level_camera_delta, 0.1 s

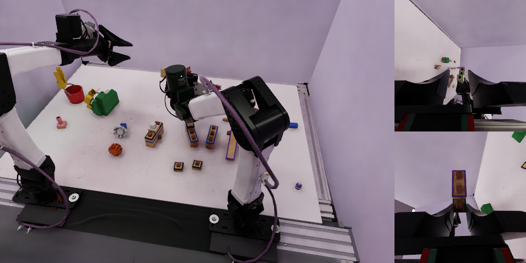R -82 495 766, 0 17 98, -11 98 -17, 31. L -251 446 852, 65 26 71, 36 -93 1, 49. Camera 727, 0 71 70, 100 0 0

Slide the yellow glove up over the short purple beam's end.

R501502499500500500489 L464527514501494521501
